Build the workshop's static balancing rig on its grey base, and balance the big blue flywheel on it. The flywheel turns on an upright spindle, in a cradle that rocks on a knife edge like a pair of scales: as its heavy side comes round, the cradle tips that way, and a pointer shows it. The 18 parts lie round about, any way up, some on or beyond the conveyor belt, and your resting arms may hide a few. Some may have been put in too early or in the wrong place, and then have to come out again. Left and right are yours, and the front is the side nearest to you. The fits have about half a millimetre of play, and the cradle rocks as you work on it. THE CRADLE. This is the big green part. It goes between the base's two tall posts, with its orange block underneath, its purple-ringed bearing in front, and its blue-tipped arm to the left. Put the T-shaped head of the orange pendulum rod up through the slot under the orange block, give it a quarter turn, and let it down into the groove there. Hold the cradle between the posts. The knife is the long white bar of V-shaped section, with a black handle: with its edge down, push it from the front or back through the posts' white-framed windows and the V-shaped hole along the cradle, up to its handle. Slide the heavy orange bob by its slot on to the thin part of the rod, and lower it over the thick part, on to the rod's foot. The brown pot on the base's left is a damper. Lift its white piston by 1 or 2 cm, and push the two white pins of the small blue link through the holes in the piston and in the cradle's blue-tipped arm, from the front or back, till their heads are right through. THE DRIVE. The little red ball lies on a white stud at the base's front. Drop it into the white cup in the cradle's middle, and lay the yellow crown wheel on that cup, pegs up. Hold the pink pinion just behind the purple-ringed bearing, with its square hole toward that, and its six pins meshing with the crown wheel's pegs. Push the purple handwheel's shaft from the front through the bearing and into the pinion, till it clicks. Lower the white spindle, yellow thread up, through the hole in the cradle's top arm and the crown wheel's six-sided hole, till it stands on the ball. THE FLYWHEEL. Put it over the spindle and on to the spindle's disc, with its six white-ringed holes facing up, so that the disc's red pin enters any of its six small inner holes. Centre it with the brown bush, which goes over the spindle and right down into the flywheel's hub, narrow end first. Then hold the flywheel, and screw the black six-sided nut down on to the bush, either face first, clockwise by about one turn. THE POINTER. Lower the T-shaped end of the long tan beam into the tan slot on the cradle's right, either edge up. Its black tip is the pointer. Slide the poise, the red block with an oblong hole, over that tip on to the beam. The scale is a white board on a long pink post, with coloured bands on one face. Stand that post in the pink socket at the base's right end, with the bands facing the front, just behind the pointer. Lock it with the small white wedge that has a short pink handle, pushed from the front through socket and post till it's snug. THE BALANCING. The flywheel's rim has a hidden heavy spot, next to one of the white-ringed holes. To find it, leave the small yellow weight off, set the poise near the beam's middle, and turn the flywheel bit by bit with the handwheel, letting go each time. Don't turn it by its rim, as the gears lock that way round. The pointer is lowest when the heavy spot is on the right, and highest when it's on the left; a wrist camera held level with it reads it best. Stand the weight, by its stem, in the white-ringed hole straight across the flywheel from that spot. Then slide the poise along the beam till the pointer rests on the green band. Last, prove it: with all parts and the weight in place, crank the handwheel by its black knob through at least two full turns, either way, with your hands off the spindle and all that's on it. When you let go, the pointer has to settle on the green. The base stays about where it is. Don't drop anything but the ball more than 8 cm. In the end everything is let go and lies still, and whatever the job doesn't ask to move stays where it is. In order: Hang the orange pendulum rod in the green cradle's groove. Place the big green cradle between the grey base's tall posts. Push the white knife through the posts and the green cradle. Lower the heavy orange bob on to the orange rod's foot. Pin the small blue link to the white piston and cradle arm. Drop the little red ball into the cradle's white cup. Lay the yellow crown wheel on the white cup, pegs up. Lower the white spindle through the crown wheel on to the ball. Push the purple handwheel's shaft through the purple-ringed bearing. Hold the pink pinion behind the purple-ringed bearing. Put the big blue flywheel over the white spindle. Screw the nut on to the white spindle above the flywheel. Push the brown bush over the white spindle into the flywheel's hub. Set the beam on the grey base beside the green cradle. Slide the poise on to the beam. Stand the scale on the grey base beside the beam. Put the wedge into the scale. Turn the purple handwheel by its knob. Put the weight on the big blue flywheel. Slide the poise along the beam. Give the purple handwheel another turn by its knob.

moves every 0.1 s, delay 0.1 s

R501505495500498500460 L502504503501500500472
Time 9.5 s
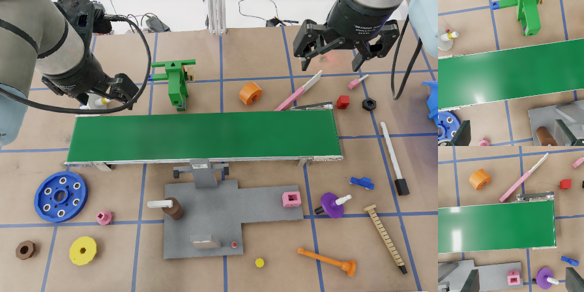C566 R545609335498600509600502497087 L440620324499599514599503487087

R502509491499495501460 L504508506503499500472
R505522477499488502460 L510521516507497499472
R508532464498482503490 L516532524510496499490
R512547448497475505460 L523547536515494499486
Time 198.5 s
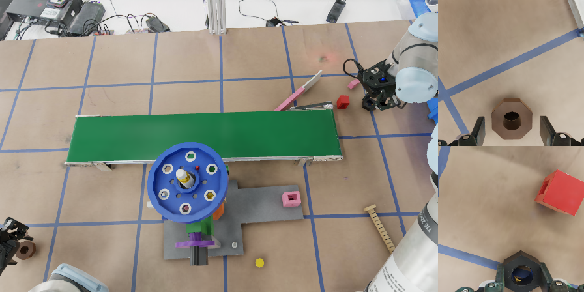C566 R611701372500600500464500593038 L361697260500600499460499408061

L501507500500500500460
L500503500500500500460
L500501500500500500460
hold
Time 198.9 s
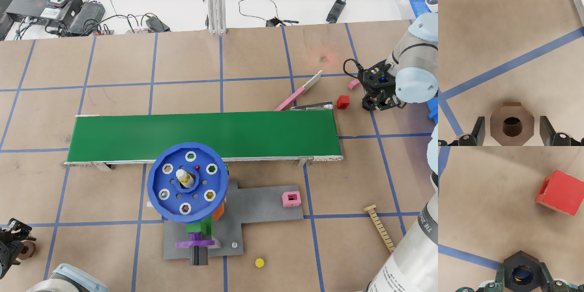C566 R611701372500600500464500593038 L361698260500600499460499408046

L500500500500500500460
L500500500500500500460
L501500500500500500460
L501500500500500500460
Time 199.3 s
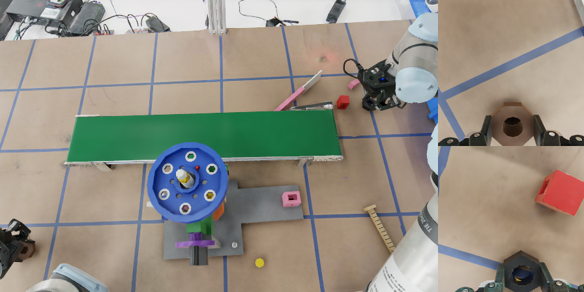C566 R611701372500600500464500593038 L361698260500600499460499408046

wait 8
L501494500
L501488500
L501475503500501500490
L500463505501502500490
L503459515501507500490
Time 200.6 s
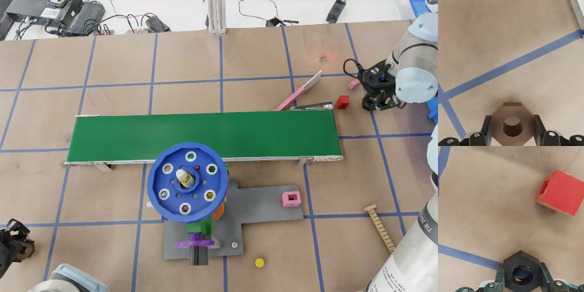C566 R611701372500600500464500593038 L361693260500600499459499409046

L506458523501512500490
L515455539501520500490
L522453551502527500490
L533448562502533499490
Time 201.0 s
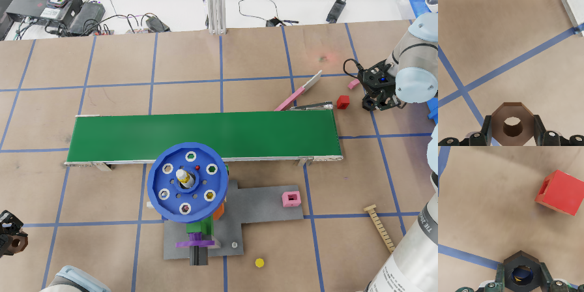C566 R611701372500600500464500593038 L364683268500600500447500415046

L542444568502537499490
L553441569502538499490
L561440568502539499490
L569439563502539499490
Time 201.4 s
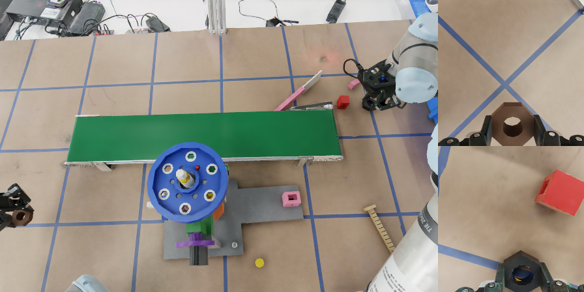C566 R611701372500600500464500593038 L374669285501600501423502436046

L574439558502538499490
L579439551502538499490
L583439545502537499490
L587440537502536498490
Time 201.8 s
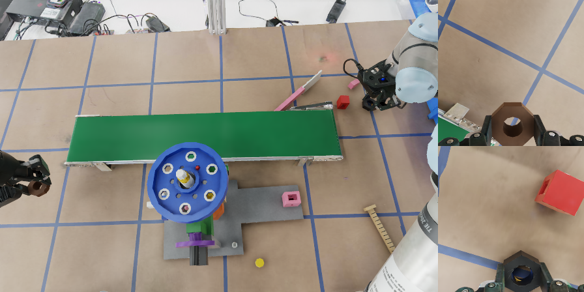C566 R611701372500600500464500593038 L392655298503600502407503463046

L590440531502536498490
L592440523502535498490
L594440517502535498490
L595440508502534498490
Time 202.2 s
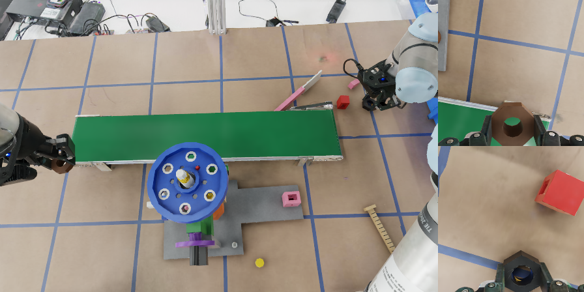C566 R611701372500600500464500593038 L411643304505600503401505488046

L596441502502534498490
L596441494502533499490
L596441488502533499490
L594442481502533499490
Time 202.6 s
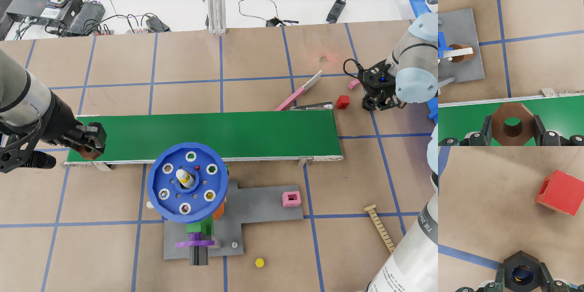C566 R611701372500600500464500593038 L437627305507600503402506519046

L593442475501533498490
L591442467501532498490
L589443462501532498490
L580447459501529498490
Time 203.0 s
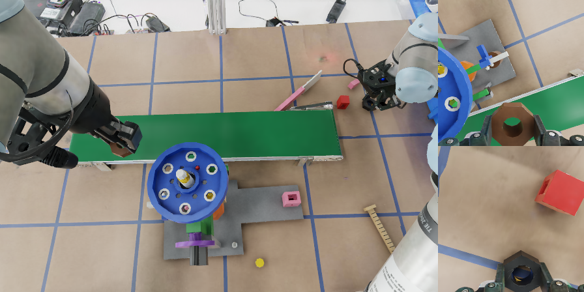C566 R611701372500600500464500593038 L459614299509600502411507545046

L572451458501527498490
L558462462501522499490
L547471467501519499490
L533488475501513499490
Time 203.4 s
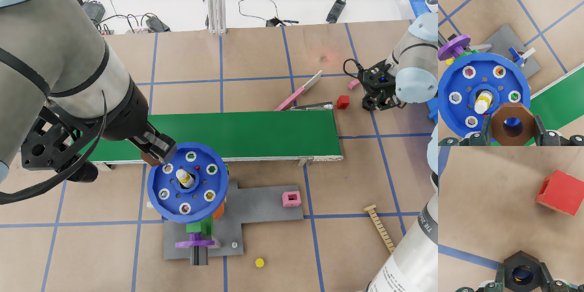C566 R611701372500600500464500593038 L474604290510599501421507561046

L522502482500509499490
L513512489500505499490
L507517493500503500490
L504514496
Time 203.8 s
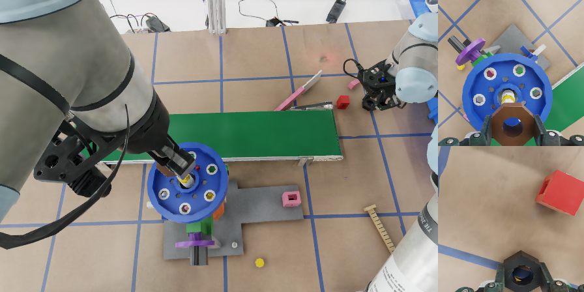C566 R611701372500600500464500593038 L478606287511599500425508565046

L502510497
L501505498
L501502499
hold
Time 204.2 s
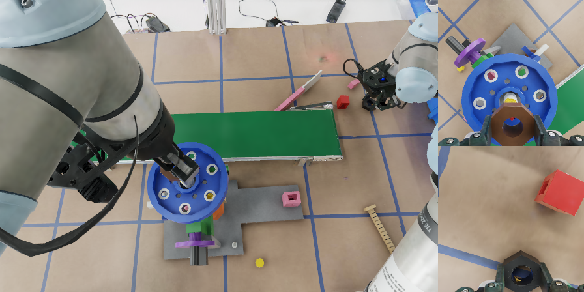C566 R611701372500600500464500593038 L478608286510599500425507566046

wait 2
L500501498501500499490
L500503498
L500505498502500498490
L500507498
L500510499
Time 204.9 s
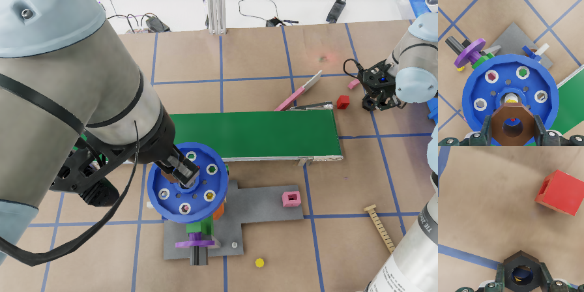C566 R611701372500600500464500593038 L478609286511599502425507566046

L500511500
L501512500
L501513500
L501512500
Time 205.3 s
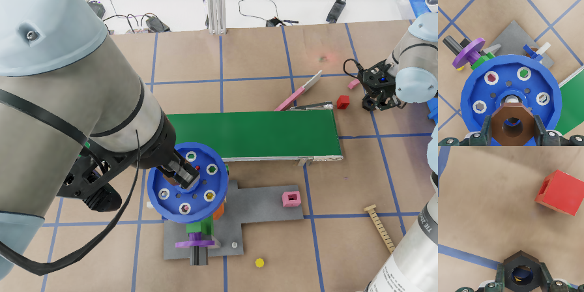C566 R611701372500600500464500593038 L478612286512599502425507566046

L501511500
L501508500
L501505500
L501502500
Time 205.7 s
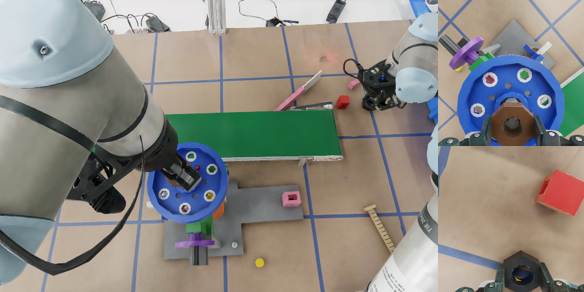C566 R611701372500600500464500593038 L479614286512599502425507566046

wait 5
L500502501
L501504501499500501490
L501507501
L501509501
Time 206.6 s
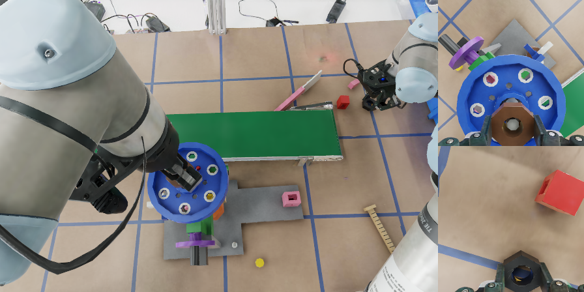C566 R611701372500600500464500593038 L479615286512599502425508566046

L501510501
L501511500
L501512500
L501512500
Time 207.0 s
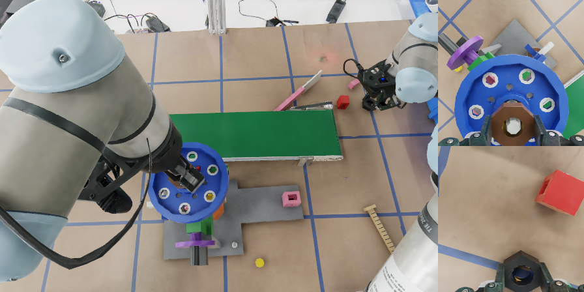C566 R611701372500600500464500593038 L479617286511599501425508566046

L501513500
L501513500
L501513500
L500512500
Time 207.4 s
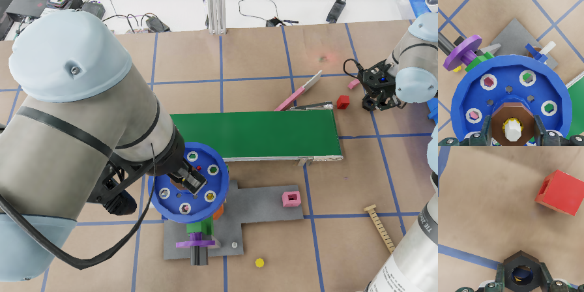C566 R611701372500600500464500593038 L480620286511599502425508566046

L500511500
L500509500
L500507500
L500504500
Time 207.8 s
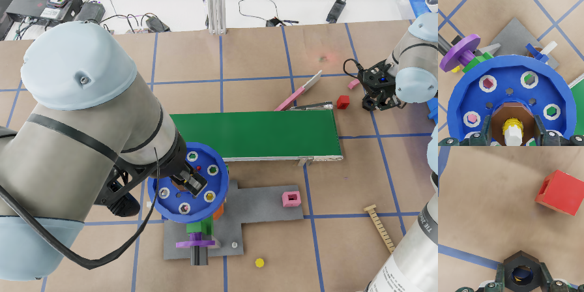C566 R611701372500600500464500593038 L480623286511599501425508566046

L500503500
hold
hold
hold
L500501500500500500514
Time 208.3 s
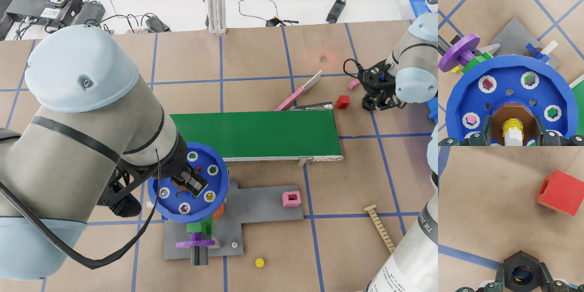C566 R611701372500600500464500593038 L480623286511599502425507566046

L500500500500500500513
L500500500500500500513
L500500500500500500513
L500500500500500500510
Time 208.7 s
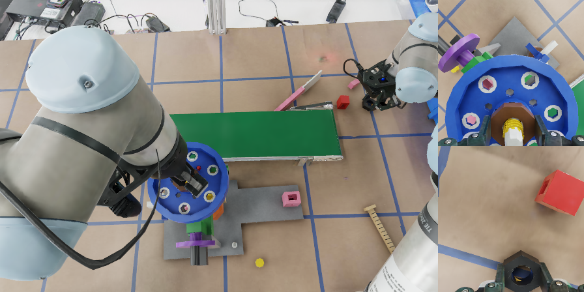C566 R611701372500600500464500593038 L480623286511599502425507566059

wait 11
R500493499 L499493500
R500486499 L498486500
R497473500500499500490 L496471500
R495460502500498500490 L493458500499500501500
